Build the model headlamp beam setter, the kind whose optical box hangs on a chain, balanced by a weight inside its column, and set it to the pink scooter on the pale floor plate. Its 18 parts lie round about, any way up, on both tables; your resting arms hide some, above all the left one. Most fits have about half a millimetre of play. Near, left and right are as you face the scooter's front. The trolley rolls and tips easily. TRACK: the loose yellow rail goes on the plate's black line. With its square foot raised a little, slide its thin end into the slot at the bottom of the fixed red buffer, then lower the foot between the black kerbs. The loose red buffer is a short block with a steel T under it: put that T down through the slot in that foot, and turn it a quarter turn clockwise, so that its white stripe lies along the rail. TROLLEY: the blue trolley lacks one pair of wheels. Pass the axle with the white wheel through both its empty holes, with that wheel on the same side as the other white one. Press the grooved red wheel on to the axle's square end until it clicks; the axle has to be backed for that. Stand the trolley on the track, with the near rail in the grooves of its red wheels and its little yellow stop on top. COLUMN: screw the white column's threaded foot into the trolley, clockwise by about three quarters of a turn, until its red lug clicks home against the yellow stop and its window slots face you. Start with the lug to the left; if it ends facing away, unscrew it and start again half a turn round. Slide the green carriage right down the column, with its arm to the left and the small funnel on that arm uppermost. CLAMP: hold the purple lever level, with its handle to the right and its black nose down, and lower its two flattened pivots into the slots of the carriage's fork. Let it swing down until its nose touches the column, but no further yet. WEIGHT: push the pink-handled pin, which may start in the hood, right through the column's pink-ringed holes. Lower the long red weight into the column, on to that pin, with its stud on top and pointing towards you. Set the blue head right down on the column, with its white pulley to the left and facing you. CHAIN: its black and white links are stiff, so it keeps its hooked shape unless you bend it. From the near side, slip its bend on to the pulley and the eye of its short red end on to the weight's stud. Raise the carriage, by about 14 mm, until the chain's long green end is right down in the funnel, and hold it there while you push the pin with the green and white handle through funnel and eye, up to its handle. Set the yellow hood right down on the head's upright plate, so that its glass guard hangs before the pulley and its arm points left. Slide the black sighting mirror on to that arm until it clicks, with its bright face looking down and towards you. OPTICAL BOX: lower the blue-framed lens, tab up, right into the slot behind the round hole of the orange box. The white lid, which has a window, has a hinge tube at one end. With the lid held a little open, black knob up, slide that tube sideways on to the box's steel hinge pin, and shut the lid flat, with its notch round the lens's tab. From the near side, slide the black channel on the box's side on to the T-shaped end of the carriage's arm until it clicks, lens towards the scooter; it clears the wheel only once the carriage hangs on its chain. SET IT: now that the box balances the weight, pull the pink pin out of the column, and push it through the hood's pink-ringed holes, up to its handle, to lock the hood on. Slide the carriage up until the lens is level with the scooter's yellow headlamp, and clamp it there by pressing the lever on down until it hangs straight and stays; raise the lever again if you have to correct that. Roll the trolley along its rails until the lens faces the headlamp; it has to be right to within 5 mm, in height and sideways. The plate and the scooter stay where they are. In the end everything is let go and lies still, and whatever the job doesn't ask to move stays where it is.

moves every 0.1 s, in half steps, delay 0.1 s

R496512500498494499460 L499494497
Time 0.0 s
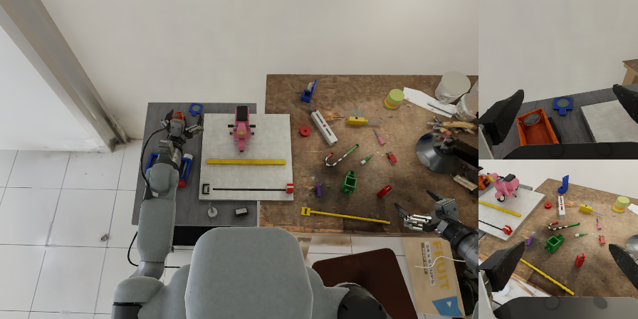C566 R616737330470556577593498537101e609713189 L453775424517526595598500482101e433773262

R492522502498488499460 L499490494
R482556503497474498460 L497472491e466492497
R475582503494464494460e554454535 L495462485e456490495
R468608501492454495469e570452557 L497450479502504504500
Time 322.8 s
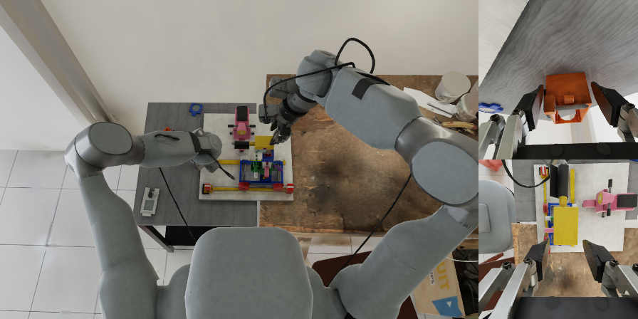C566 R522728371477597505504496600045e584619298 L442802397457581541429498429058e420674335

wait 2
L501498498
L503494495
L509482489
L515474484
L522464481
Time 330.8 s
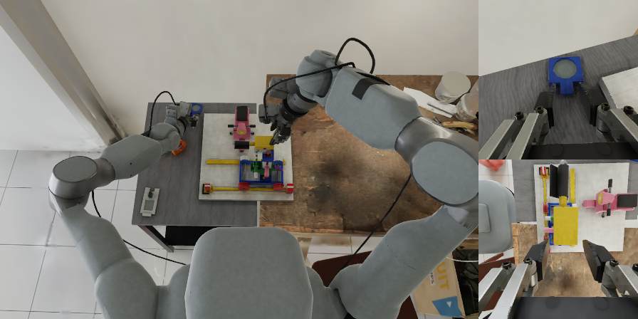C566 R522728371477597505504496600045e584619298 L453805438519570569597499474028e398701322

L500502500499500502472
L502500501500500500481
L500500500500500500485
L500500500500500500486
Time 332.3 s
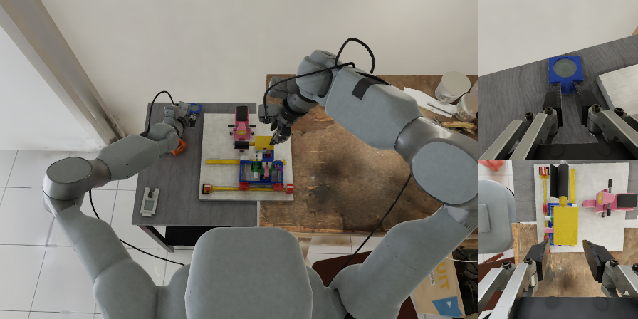C566 R522728371477597505504496600045e584619298 L452802436518570569597500475015e395699320

L502488489
L502494497
hold
hold
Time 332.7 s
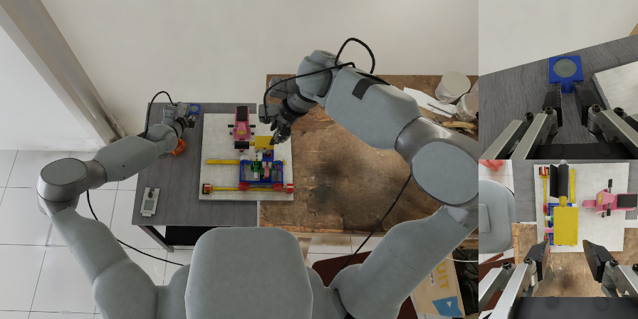C566 R522728371477597505504496600045e584619298 L452800434518570568597500474015e393697319

hold
L497494498498504506490
L496490495498510511490
L489476491495520523490
L484468485491530532490
L478456486490538541490
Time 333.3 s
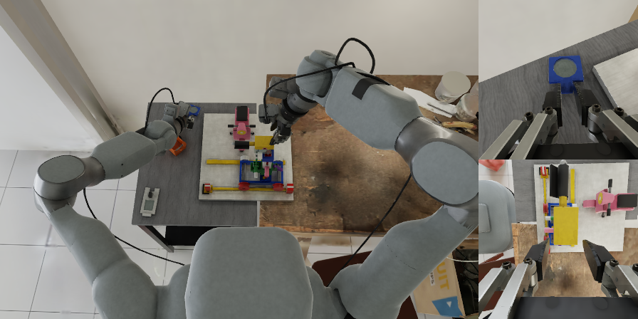C566 R522728371477597505504496600045e584619298 L450797431516576563591513461015e394691320

L475456484490540546490
L478458483489542547490
L480462483487542546490
L476464482489542547490
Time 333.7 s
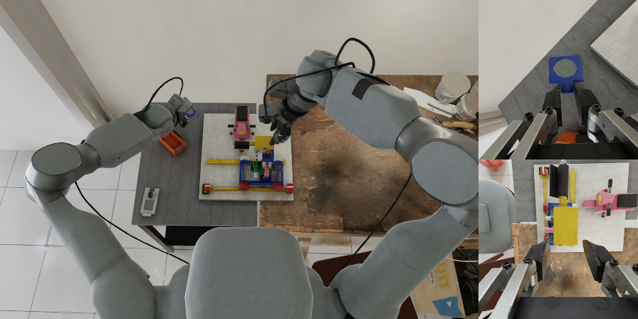C566 R522728371477597505504496600045e584619298 L446790427506585551567535434015e398677322

L473466483489542547490
L474472481489542547490e565416520
L474472481488542549490e579414522
L470474481488542549490
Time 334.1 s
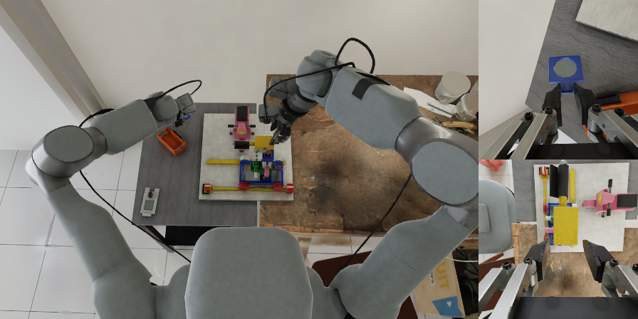C566 R522728371477597505504496600045e584619298 L441784423491589544529545415016e408663326

L469476482488542549490
L472482480486542548490
L474482478486542548490e586450510
L472484477488542549490e583458508
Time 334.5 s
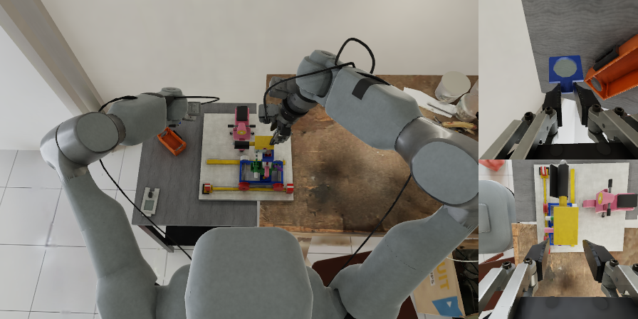C566 R522728371477597505504496600045e584619298 L436781420476588541492541409015e422653328

L471486479488542549490
L473494476486542548490
L473494476486542548490
L476500475485540545490e537498505
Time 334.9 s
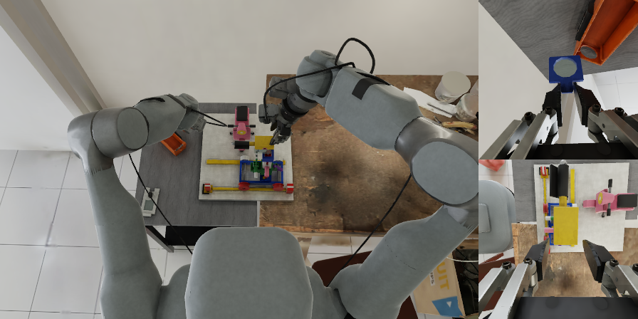C566 R522728371477597505504496600045e584619298 L431778416460580544453523415015e437646330

L476506478487536542490e519510507
L487520480492524528490
L495528482493516519490
L494520491496508509490e480522509
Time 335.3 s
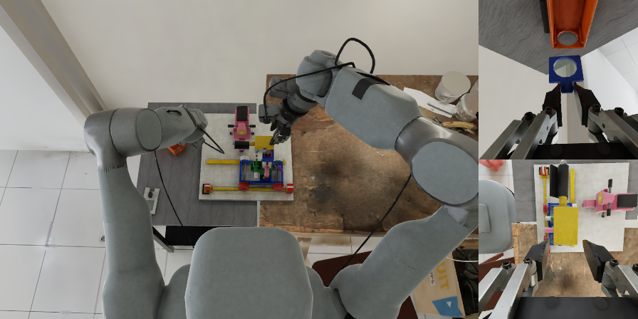C566 R522728371477597505504496600045e584619298 L427780413450571549431501428015e442648331

L498514496e461522506
L502512494
L507508497
hold
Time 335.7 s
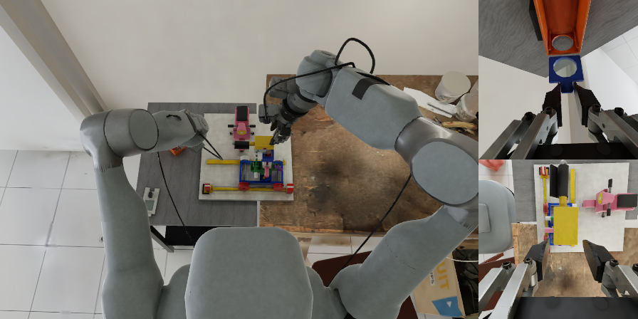C566 R522728371477597505504496600045e584619298 L427781412450571549430500429016e439650332

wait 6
L500502500
L499506502
L499512502e476518504
L499514502e469522504
L501514498
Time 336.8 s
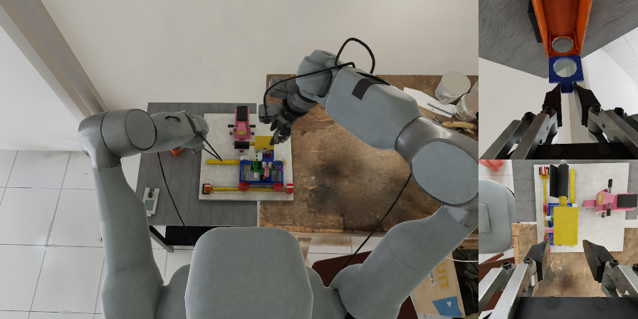C566 R522728371477597505504496600045e584619298 L426783412449571550430500429016e437652333

L504514500
L500500500
L500500500500500500490
hold
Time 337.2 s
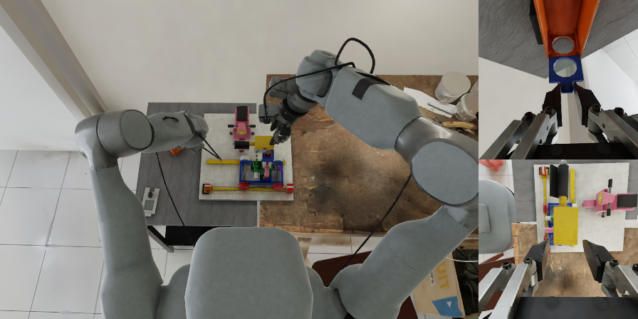C566 R522728371477597505504496600045e584619298 L426783413449570550430500428016e435654333

hold
L503498499
L503496499
L501494498
L501492498e476502497
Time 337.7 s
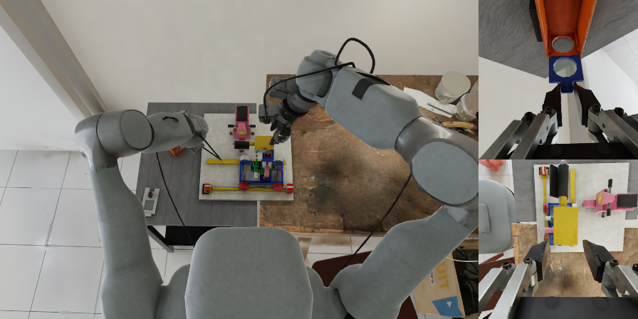C566 R522728371477597505504496600045e584619298 L426783413449570550430500428016e435654333

L501494498e476504497
hold
hold
hold
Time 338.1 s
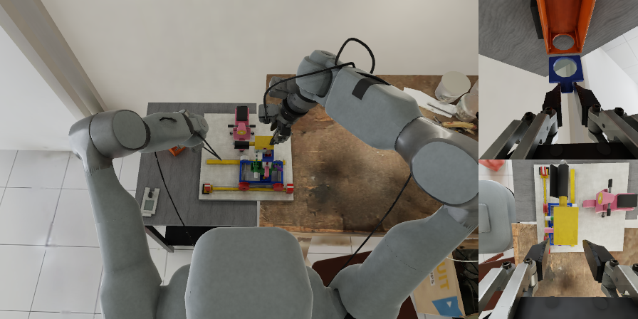C566 R522728371477597505504496600045e584619298 L426782413449570550430500428016e432654333

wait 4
L501500498
L504500498500502500490
L505502496498504499490
L507502497498506499490e478504498
L503502499e475510498
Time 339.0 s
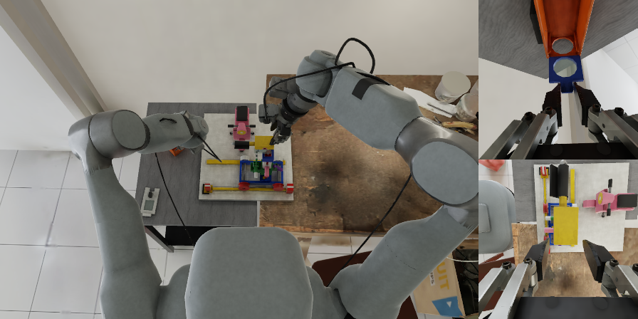C566 R522728371477597505504496600045e584619298 L427782412450571550429500430016e432654332

L504506498
L503506499
hold
hold
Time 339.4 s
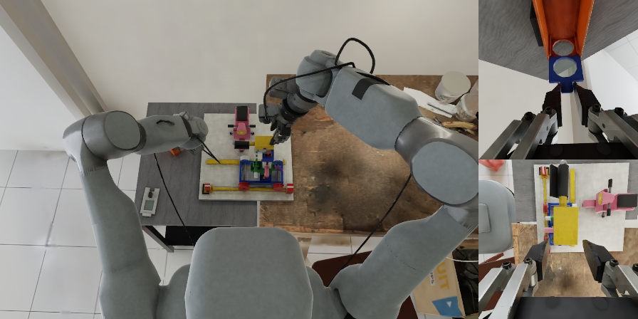C566 R522728371477597505504496600045e584619298 L427783412451571550428500431016e429655332

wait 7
L499500502
L499504502499500497490
L499508502e483512501
L498512499e483518501
L499514497
